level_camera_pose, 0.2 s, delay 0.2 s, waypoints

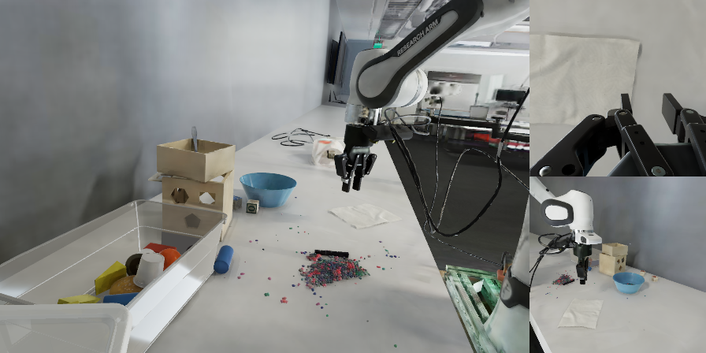R 253 267 856, -1 100 0, -84 -1 -54, 35. Camera 371, 2 29 96, 100 -7 0
R563567464499600500416499446035

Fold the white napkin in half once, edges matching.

R562578468500600500411500455035
